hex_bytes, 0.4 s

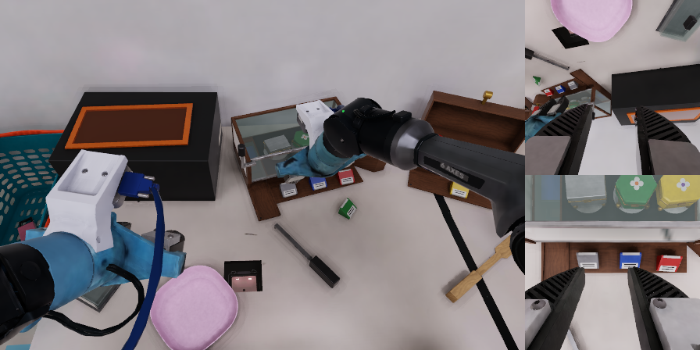R 94 524 431, -12 90 41, 95 -1 30, 48. L -148 387 216, 13 77 63, -98 0 20, 48. Camera 752, 0 77 63, 100 0 0

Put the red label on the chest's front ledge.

8FEBB38FA7FE7F98097E78008008008008008007FA
